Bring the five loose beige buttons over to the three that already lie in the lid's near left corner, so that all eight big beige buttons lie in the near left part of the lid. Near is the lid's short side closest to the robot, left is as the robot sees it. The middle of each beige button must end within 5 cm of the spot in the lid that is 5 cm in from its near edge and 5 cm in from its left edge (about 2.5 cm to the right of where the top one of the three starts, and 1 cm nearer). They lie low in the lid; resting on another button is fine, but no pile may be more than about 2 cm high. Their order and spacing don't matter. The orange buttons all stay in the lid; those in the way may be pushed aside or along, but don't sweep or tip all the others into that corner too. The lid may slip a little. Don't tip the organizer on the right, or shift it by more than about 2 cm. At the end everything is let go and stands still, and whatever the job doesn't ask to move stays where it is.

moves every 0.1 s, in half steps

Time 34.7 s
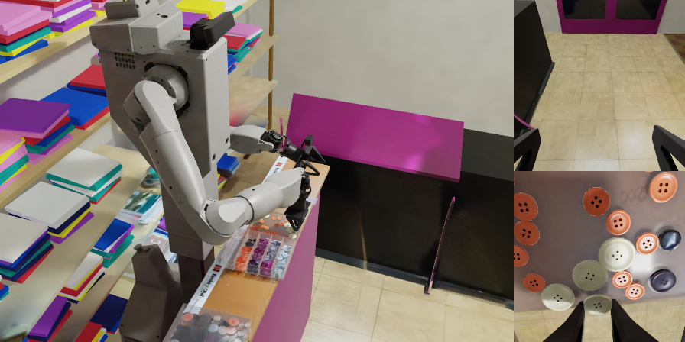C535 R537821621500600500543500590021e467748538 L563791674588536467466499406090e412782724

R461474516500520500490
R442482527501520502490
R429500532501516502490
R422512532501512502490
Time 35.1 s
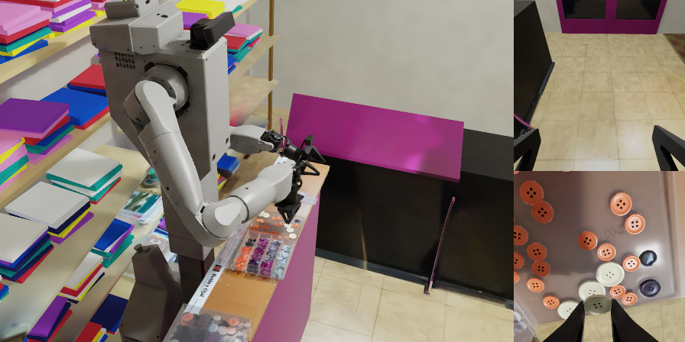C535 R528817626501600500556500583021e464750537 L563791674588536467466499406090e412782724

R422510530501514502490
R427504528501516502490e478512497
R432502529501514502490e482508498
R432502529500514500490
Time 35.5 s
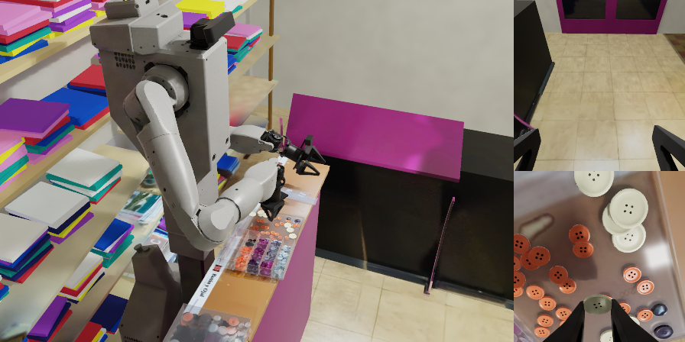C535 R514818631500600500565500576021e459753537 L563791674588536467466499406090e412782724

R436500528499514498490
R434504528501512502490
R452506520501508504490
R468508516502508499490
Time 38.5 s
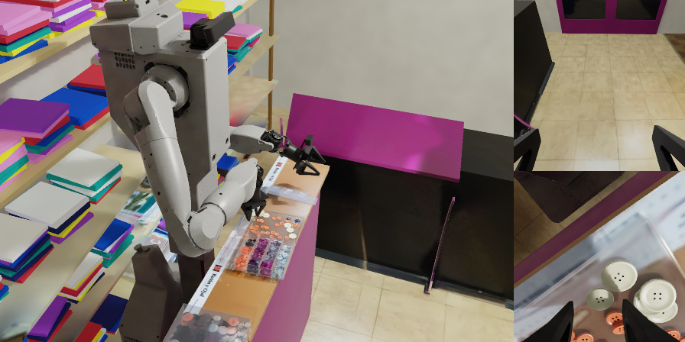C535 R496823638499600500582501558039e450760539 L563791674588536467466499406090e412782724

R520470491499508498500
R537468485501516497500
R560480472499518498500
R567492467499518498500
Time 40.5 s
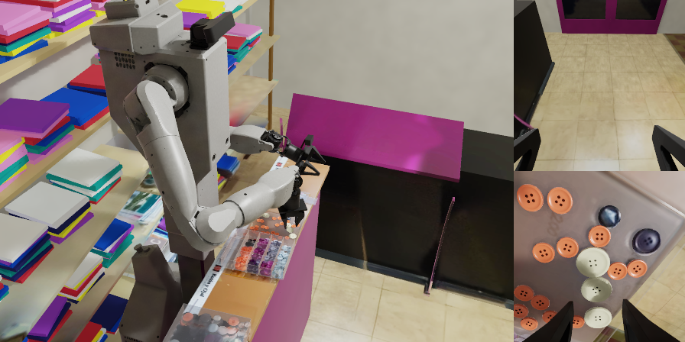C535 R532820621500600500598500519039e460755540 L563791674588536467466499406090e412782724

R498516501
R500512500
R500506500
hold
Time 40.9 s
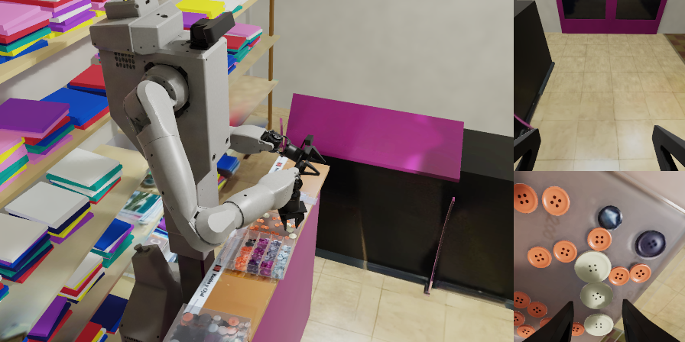C535 R532822620500600500598500518039e459756540 L563791674588536467466499406090e412782724

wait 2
R499502504
R498504505
R498510505
R498514501
R497516499
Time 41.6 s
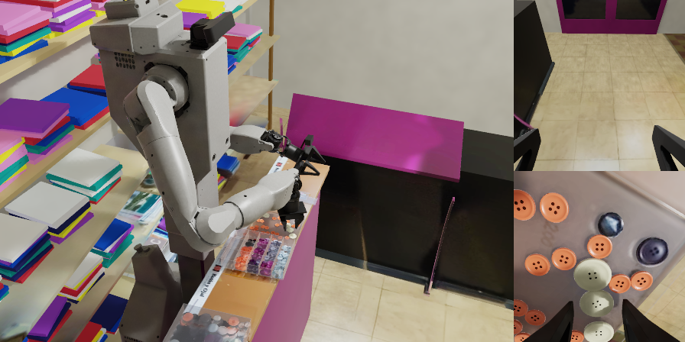C535 R531824621500600500598500518039e459757541 L563791674588536467466499406090e412782724

R497512499
R500506500500500500477
R500502500500500500477e493508505
R500502500500500500489
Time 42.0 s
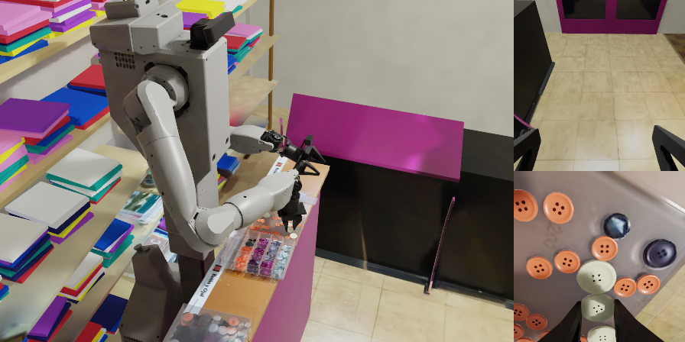C535 R531825621500600500598500518026e459757541 L563791674588536467466499406090e412782724

R498506501500500500492
R498504501500500500492
R498502501500500500492
R496496499
R497492499
R499482498
R499474498
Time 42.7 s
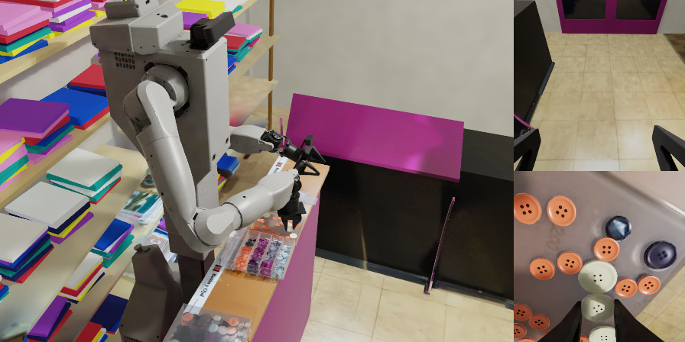C535 R530824622500600501598500518026e458758541 L563791674588536467466499406090e412782724

R501480497
R505490496
R504496494
R502496493
R502496495
R502498493
R504498492
R504498494
R502498495
R502496495
R502496495
R502498495
R502498495
R504498494
R503498497
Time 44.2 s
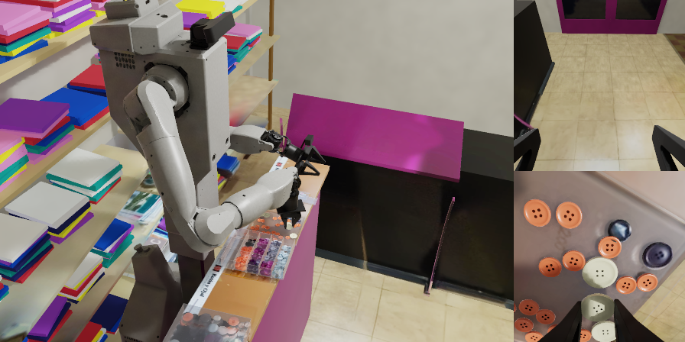C535 R530822622500600501598500518026e459757541 L563791674588536467466499406090e412782724

hold
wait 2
R484486510500484500490
R467472520500470500490
R448476534500468500490
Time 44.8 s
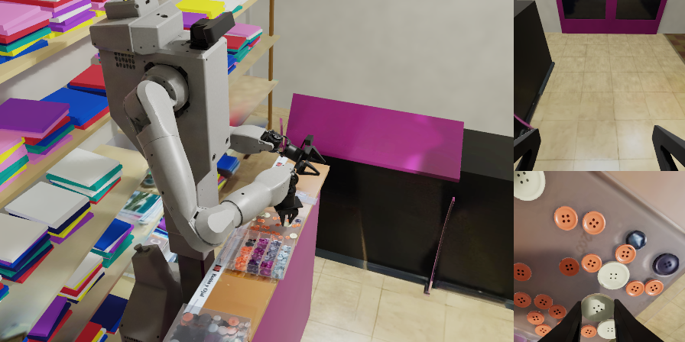C535 R526819625500600500595500530026e459756540 L563791674588536467466499406090e412782724

R442490540500470500490
R443500537501474502490
R444500539501476502490
R443500542500474500490e509496501
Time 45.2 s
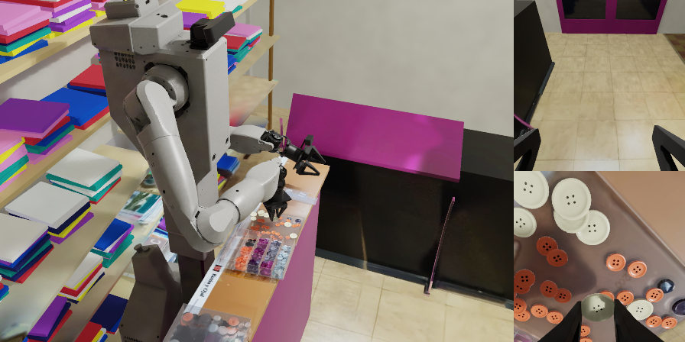C535 R515819631499600499589501546026e459755539 L563791674588536467466499406090e412782724

R445498541502476499490e511494500
R445496543502474499490
R454492542503474497490
R453494540501476497490
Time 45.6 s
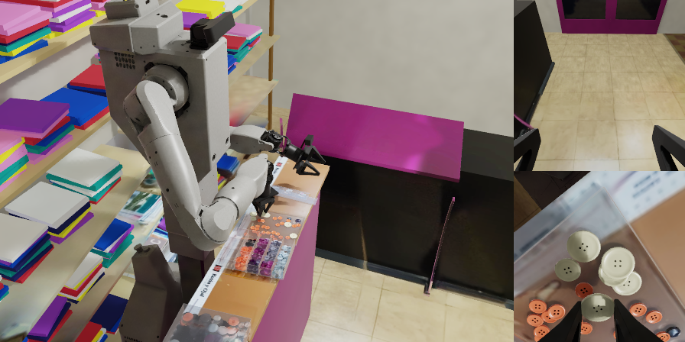C535 R504819639499600500579501561026e460755540 L563791674588536467466499406090e412782724

R467498527500486500490
R476504521500484500490
R480506520502482499490e493516511
R476508521502482499490e488518513
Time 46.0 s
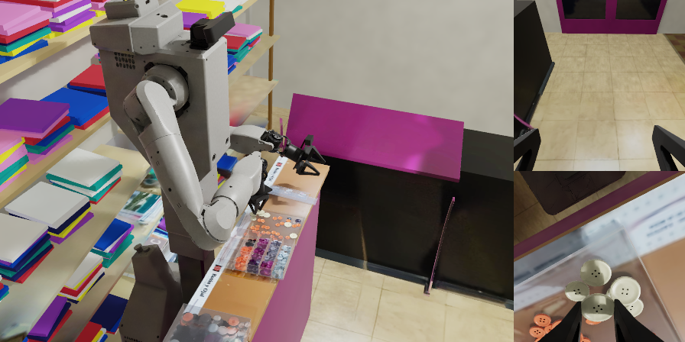C535 R500819642501600499572500569026e461756541 L563791674588536467466499406090e412782724

R475508520503484501490
R475508518501488504490
R485508512501486502490
R491510510502480499490e490514508
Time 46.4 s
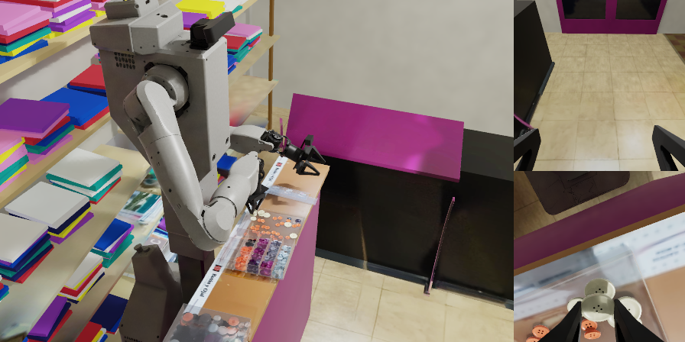C535 R497821645500600499564501577026e460758543 L563791674588536467466499406090e412782724

R491514510500476500490e486516509
R486512509501484502490
R488512507501494504490
R496514506
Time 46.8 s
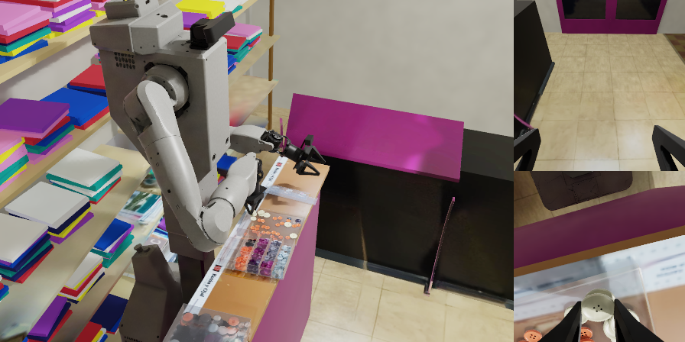C535 R496822645500600500557501582026e459759543 L563791674588536467466499406090e412782724

R497512503e482518509
R496506506500500500516e481516507
R489504506501500502516
R487504505501498502511
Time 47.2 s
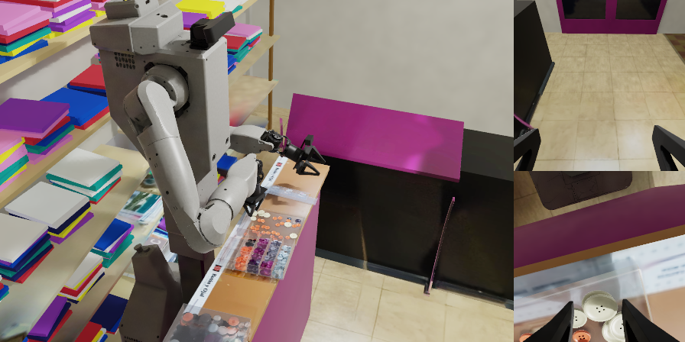C535 R496823646500600500557500582039e457761544 L563791674588536467466499406090e412782724

R493502505
R495502504
R495502504
R495502504
R495502504
hold
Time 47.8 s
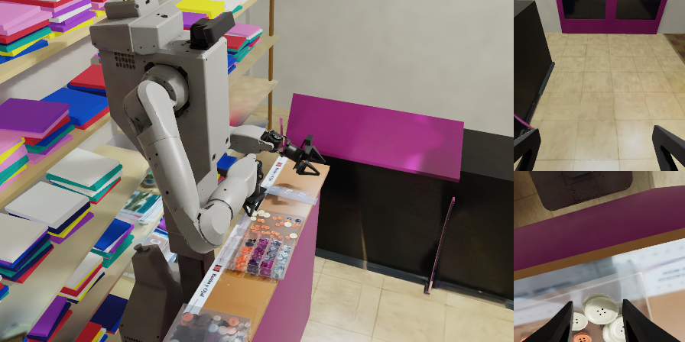C535 R496823646500600500557500582040e456761544 L563791674588536467466499406090e412782724

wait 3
R500486500
R500474500
R518468491500506500500
R536466483500514500500
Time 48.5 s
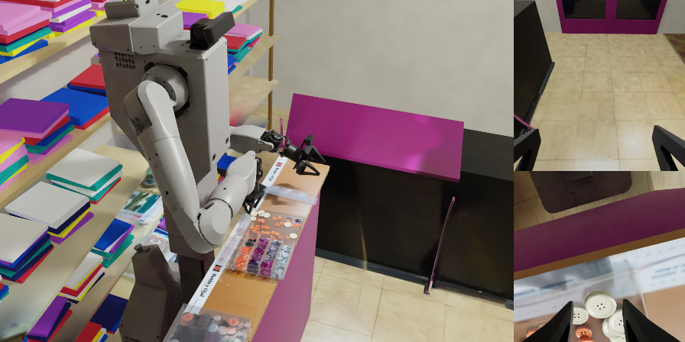C535 R496820646499600501559500581040e457761544 L563791674588536467466499406090e412782724

R557478471500516500500
R568492465499514498500
R554502466497512499500
R554502468498512501500
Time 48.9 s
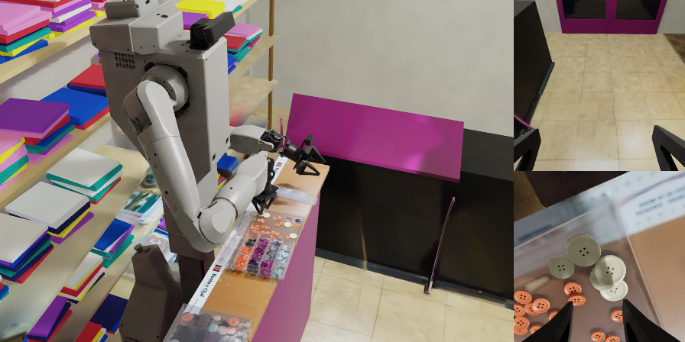C535 R507818641499600500566501575040e459759543 L563791674588536467466499406090e412782724

R561500467500512500500e523474487
R554496472502510499500e527472486
R566494464499512498500
R564496464497512499500
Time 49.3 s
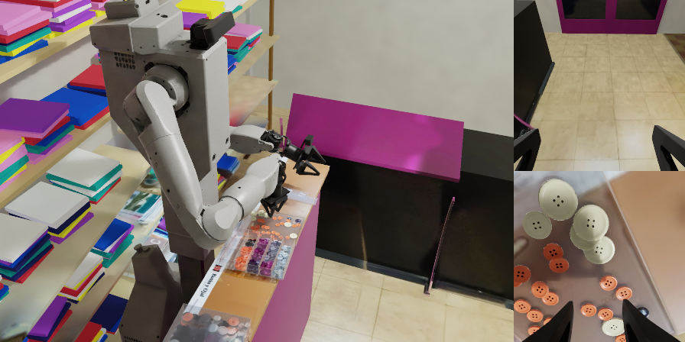C535 R518817636499600501571500570040e463755541 L563791674588536467466499406090e412782724

R555500470497512499500
R543500478500510500500
R536502483500510500500e519480493
R532502484500510500500e521478493
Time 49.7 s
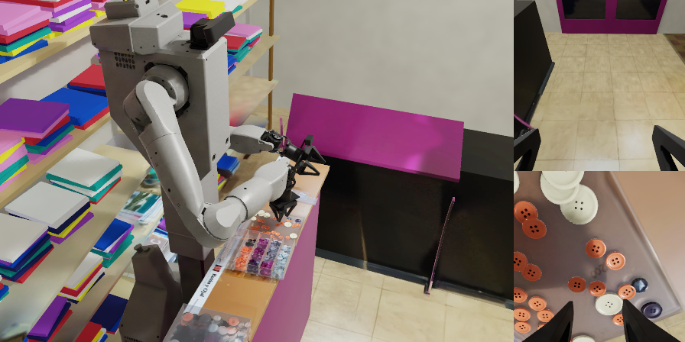C535 R525819631498600500576501565040e465753541 L563791674588536467466499406090e412782724

R527496486499508498500
R521502493501510497500
R511510496500510500500
R507512495500510500500e506496500
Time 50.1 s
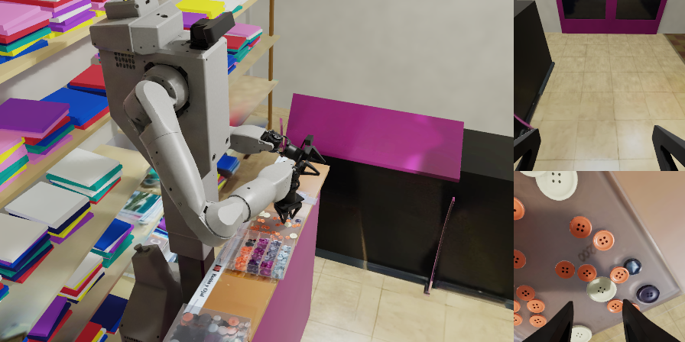C535 R529819629500600500580500559040e466752541 L563791674588536467466499406090e412782724

R504510499e508494499
R502512499
R506512498
R508506499
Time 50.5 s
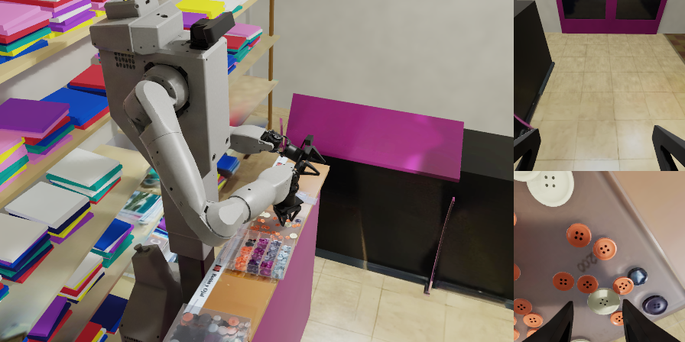C535 R528823629499600500581500558040e466752541 L563791674588536467466499406090e412782724

hold
hold
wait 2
R504502501
R504504505
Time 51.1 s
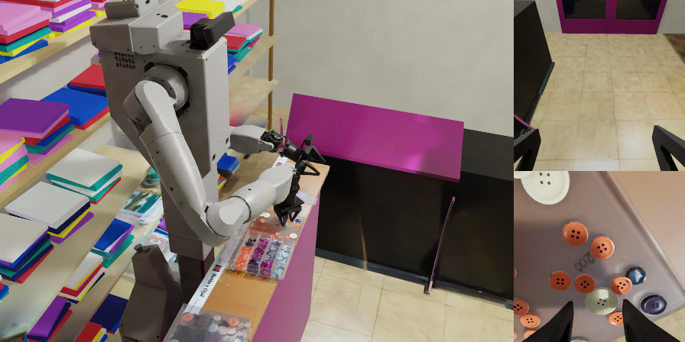C535 R529823629500600500582500558040e466752541 L563791674588536467466499406090e412782724

R502510506
R501514504
R500514500
R497512499
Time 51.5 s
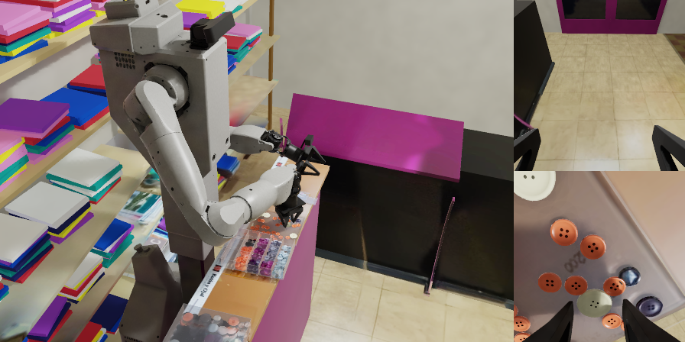C535 R530824629500600500582500558040e467752542 L563791674588536467466499406090e412782724

R496508501499500503477
R496504501500500500477
R499502503500500500489
R498502501500500500491
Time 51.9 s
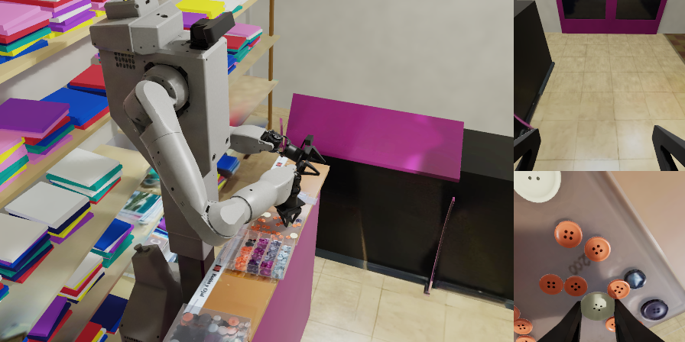C535 R530825630500600500582500558026e467753542 L563791674588536467466499406090e412782724

R497502499500500500491
R498502501500500500491
R498496501
R497492499
R497482499
R499474498
R498480501
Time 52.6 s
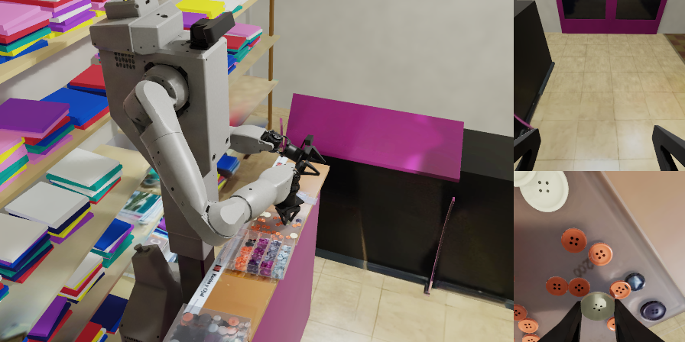C535 R529823631499600501581500558026e467753542 L563791674588536467466499406090e412782724

R503490497
R502496495
R500498494
R501500496
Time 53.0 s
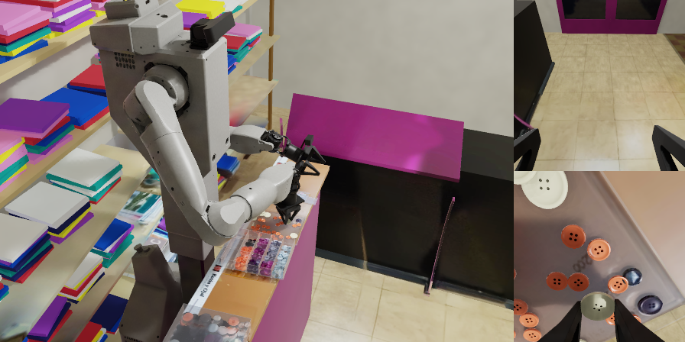C535 R529822630500600500581500558026e467752542 L563791674588536467466499406090e412782724

hold
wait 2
R480484509500484500490
R460472519500468500490
R442476527500464500490
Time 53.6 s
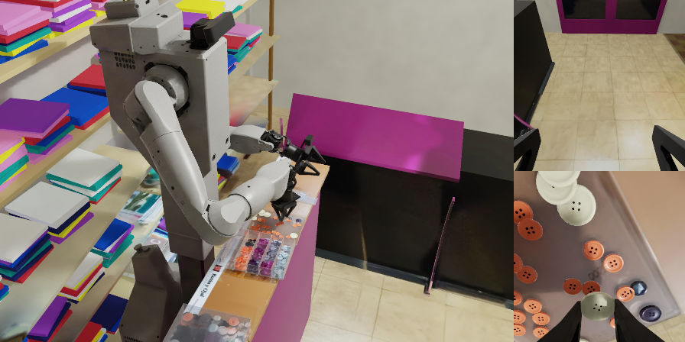C535 R524819633499600501573500568026e468751541 L563791674588536467466499406090e412782724

R439490531500470500490
R434500530500474500490
R432500531500474500490
R433498533500474500490e477524508
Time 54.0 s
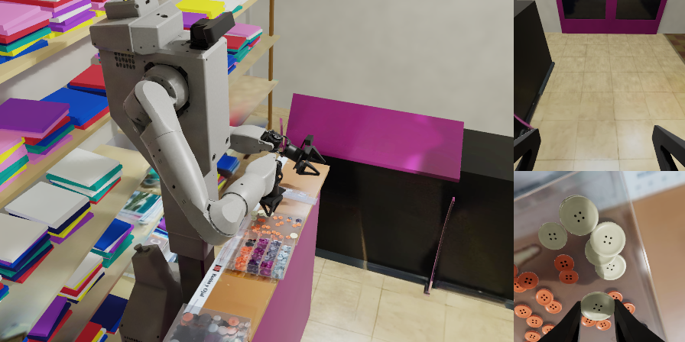C535 R512818639500600499559501581026e467751540 L563791674588536467466499406090e412782724

R439498531500476500490e474530511
R452504526503484501490
R454510521501482504490
R466506517501480502490
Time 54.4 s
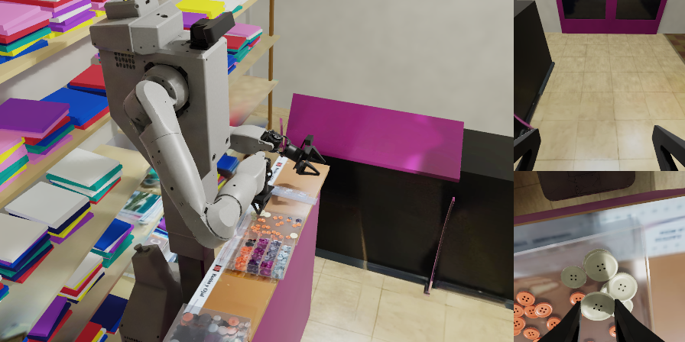C535 R502819643499600499548501588026e463754541 L563791674588536467466499406090e412782724

R472504517502482499490e484518508
R476502517502484499490e478524510
R479504514500490500490
R476512509499484503490
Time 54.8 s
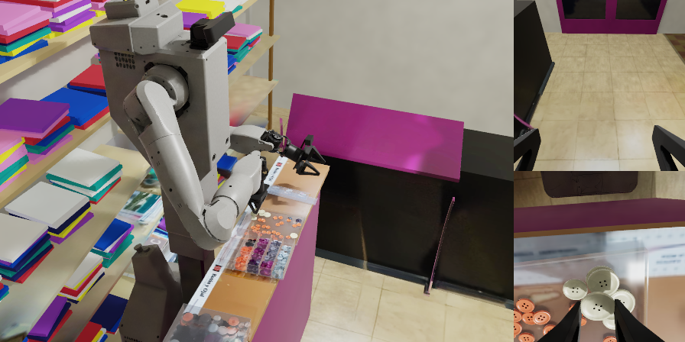C535 R499820644499600499538501592026e461757542 L563791674588536467466499406090e412782724

R486510509503478501490
R492510507502476499490e487514505
R495508504500484500490e479518507
R495510504
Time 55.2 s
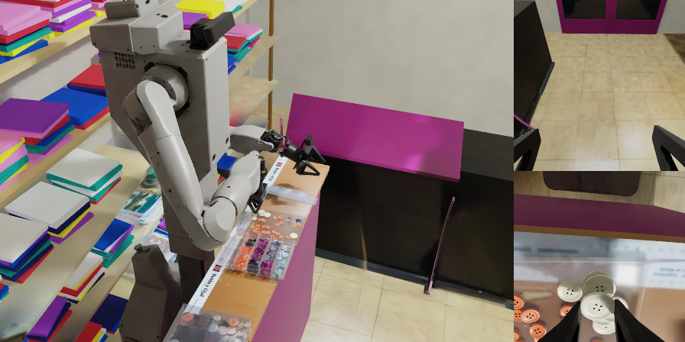C535 R498820646501600500526500597026e460758543 L563791674588536467466499406090e412782724

R487520505
R492514503
R498506501500500500515e485512505
R497502503502500499515e485512505
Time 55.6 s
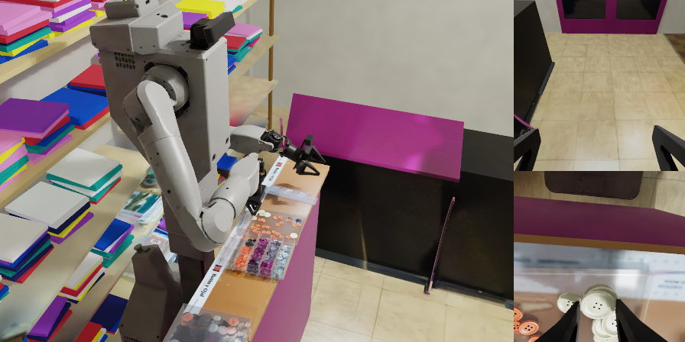C535 R498822646500600500526500597034e459759544 L563791674588536467466499406090e412782724

R493502505503500501511
R492504503
R496502501
R496502501
R496502501
R496502501
hold
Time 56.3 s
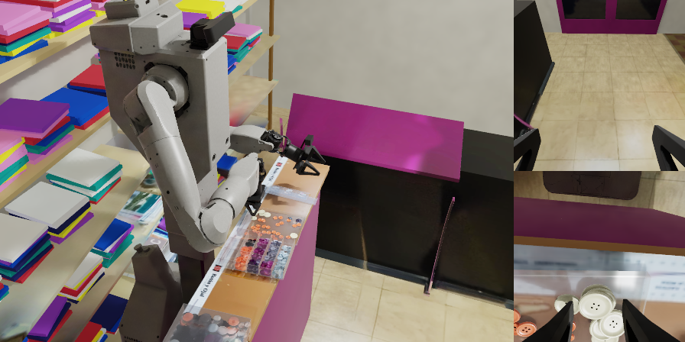C535 R497822646500600500526500597040e458760544 L563791674588536467466499406090e412782724

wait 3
R500486500
R500474500
R518470485497498499500
R538474469499496498500
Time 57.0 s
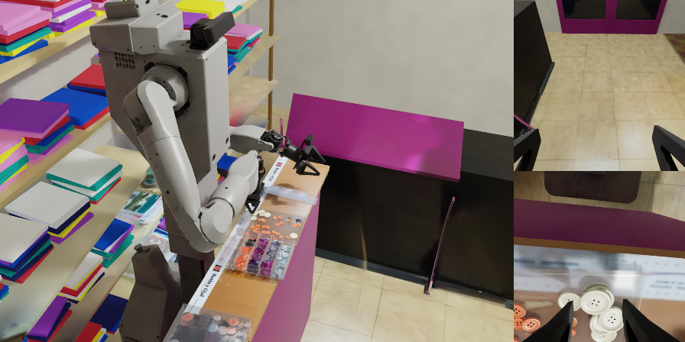C535 R497819646498600501524500597040e458759543 L563791674588536467466499406090e412782724

R558484454
R567492444497500499500
R562498443497498499500
R540498464
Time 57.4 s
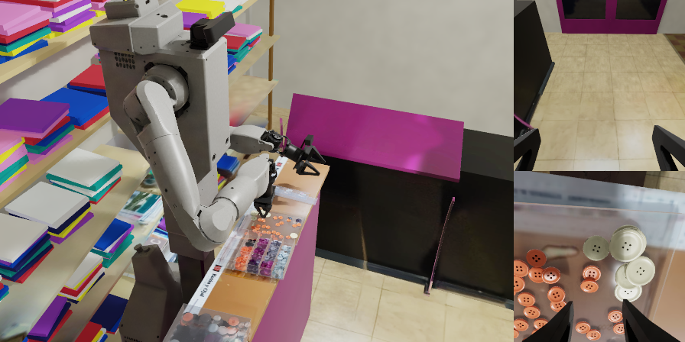C535 R508817637499600500522500598040e460754539 L563791674588536467466499406090e412782724

R540498464
R549500459
R560500449500498500500
R547496460
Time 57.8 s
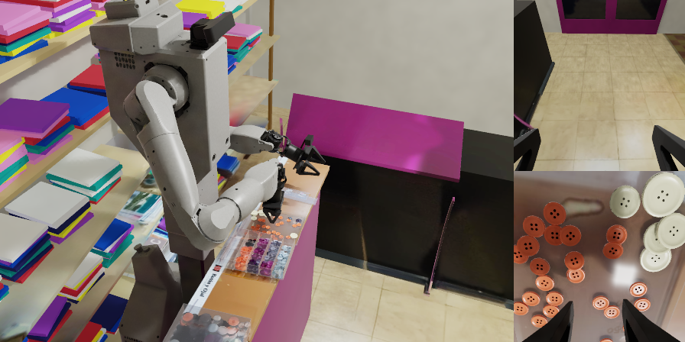C535 R516818629499600500520500598040e460751536 L563791674588536467466499406090e412782724

R546494462
R549498459
R554498455500498500500
R545496460
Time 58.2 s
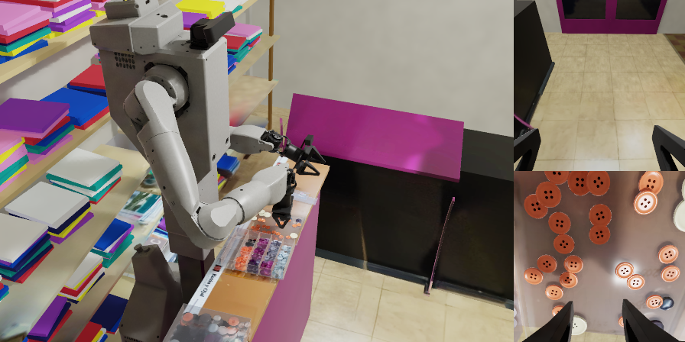C535 R524818622498600500519500598040e462748534 L563791674588536467466499406090e412782724

R539496467
R532500476499498498500
R529502479
R526500478
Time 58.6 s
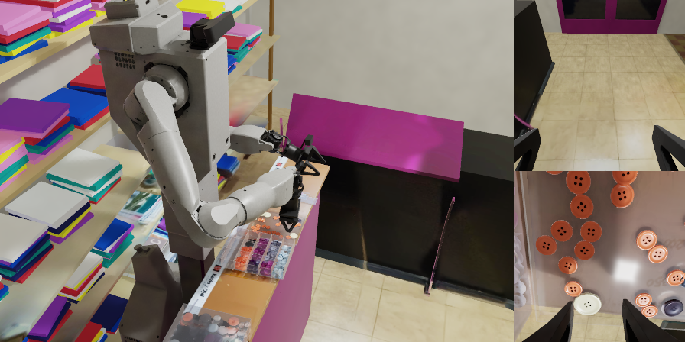C535 R530818618499600500518500598040e463746533 L563791674588536467466499406090e412782724

R522506484500498500500
R516508490
R512510491
R508510497
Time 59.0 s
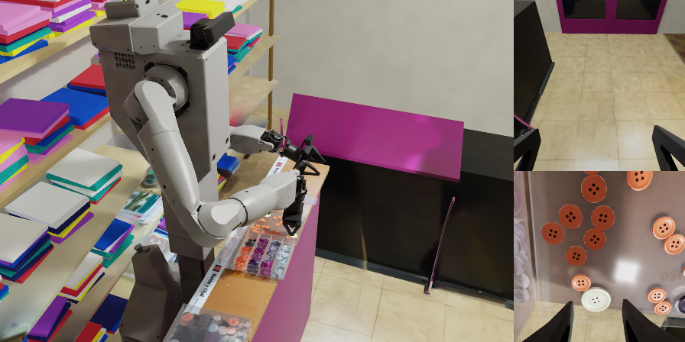C535 R532820615499600501518500598040e463745533 L563791674588536467466499406090e412782724

R506512498
R502514499
R503510501
R503504501
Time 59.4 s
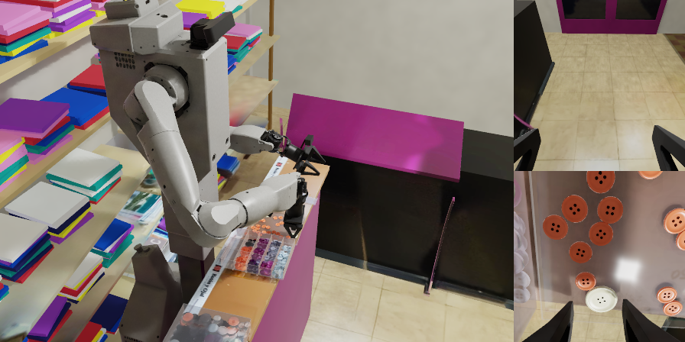C535 R533822614499600500518500598040e463746533 L563791674588536467466499406090e412782724

R501500504
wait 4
R503502503500498500500
R507504502
R507510502
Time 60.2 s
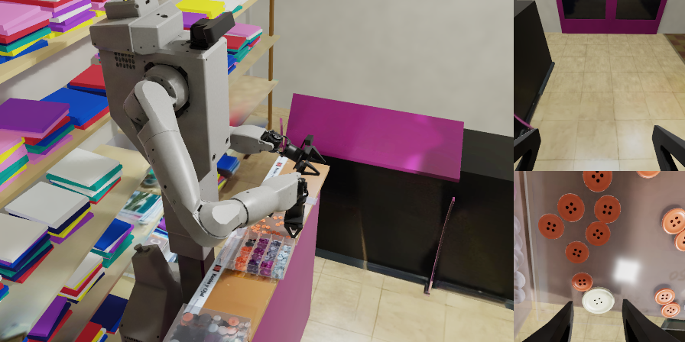C535 R534822615499600500517500599040e463746533 L563791674588536467466499406090e412782724

R504514501
R500514500
R498514501
R500508500500500500477
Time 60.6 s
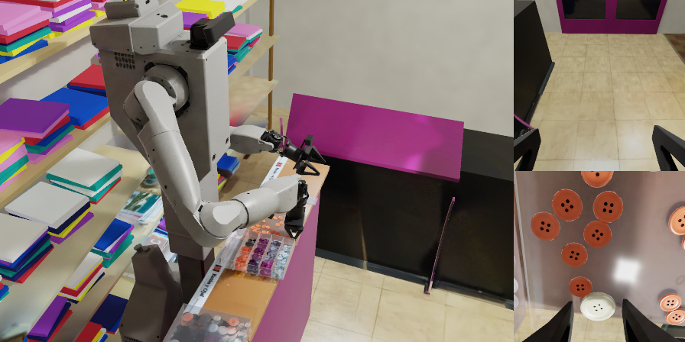C535 R534825614499600500517500599034e463747534 L563791674588536467466499406090e412782724

R502502499500500500477
R501502502500500500489
R499502503500500500492
R499502503500500500492
R498502501500500500492
R498496501
R498490501
R499480498
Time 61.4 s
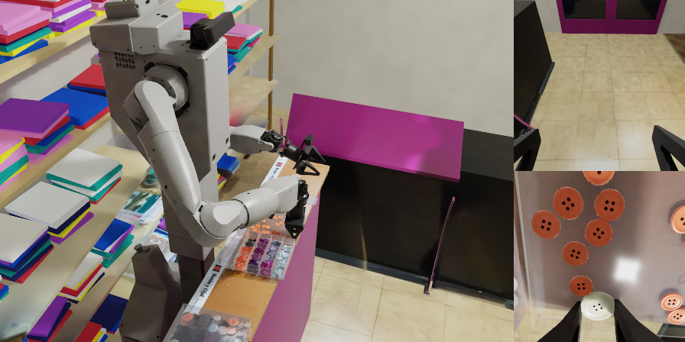C535 R534824615499600500517500599026e464747534 L563791674588536467466499406090e412782724

R503472497
R502480499e495500498
R506488494e495502498
R502496495
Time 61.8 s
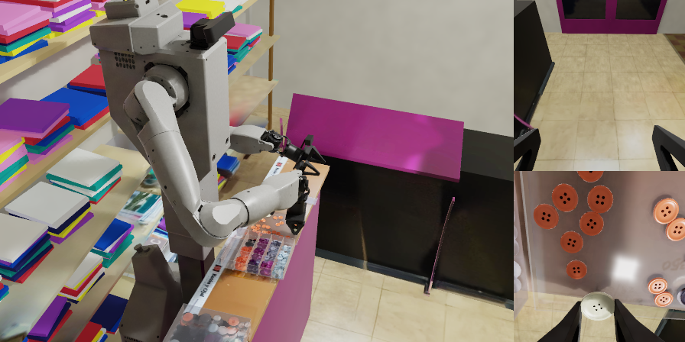C535 R535821615500600500517500599026e464746534 L563791674588536467466499406090e412782724

R496502495
R499502496
R501500496
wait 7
R482486509
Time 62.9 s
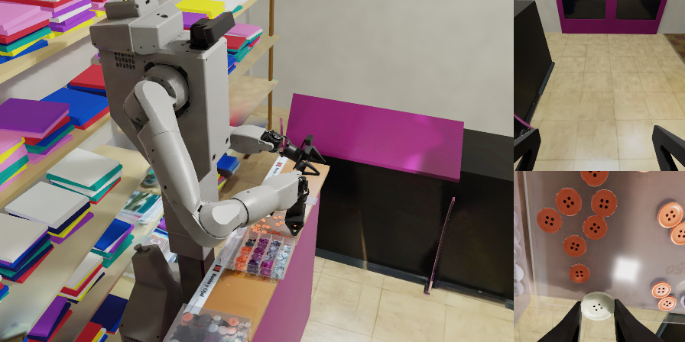C535 R534821615500600500517501599026e463747534 L563791674588536467466499406090e412782724

R466474517
R447480530
R436494536
R438504533
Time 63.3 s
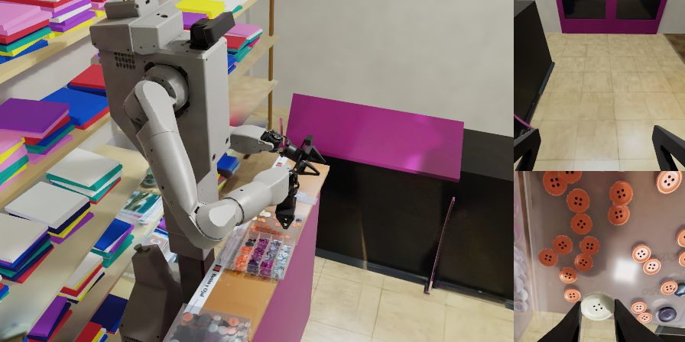C535 R524817620500600500517500599026e461747533 L563791674588536467466499406090e412782724

R438504533
R438500533
R445498530
R441500532
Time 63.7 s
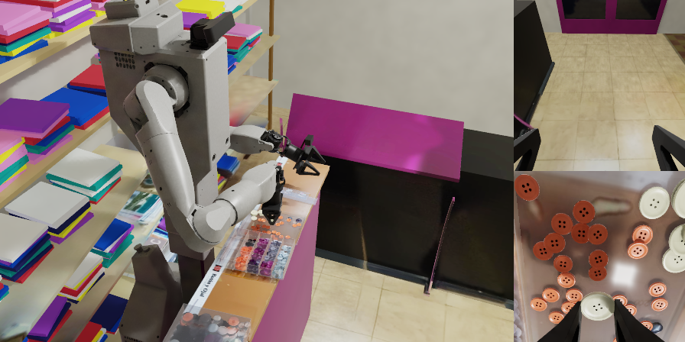C535 R513818626500600500517500599026e457750533 L563791674588536467466499406090e412782724

R441502530
R443502529
R464502519
R476502515
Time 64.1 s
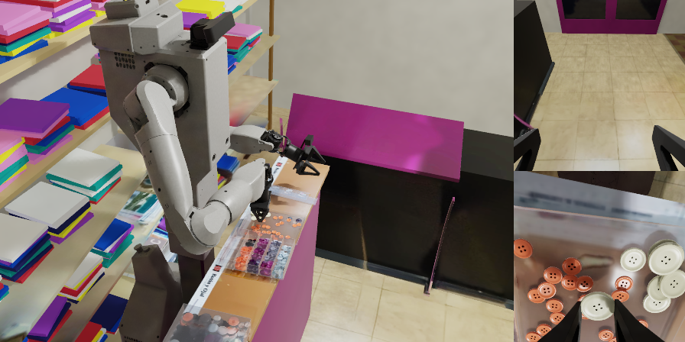C535 R503818631499600500516500599026e454753534 L563791674588536467466499406090e412782724

R478502514
R476502515
R473504518
R485504512e486514507
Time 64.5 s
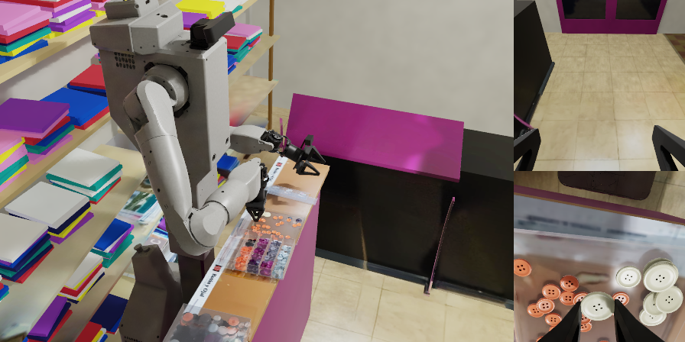C535 R499819632499600499517501599026e453754534 L563791674588536467466499406090e412782724

R494506506e488514507
R492510507
R490512508
R494508506
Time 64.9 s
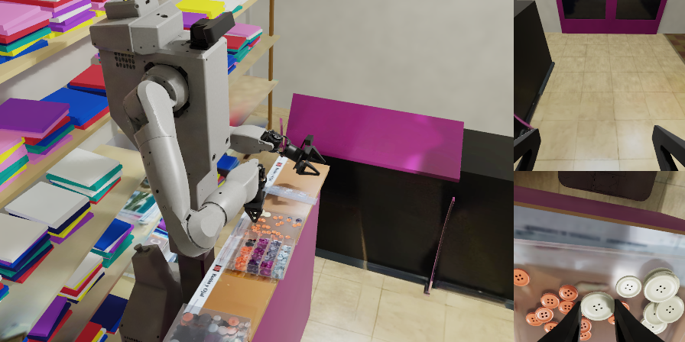C535 R497821633499600499517501599026e451756535 L563791674588536467466499406090e412782724

R498510505
R502512506
R501510504
R499504504502500499514
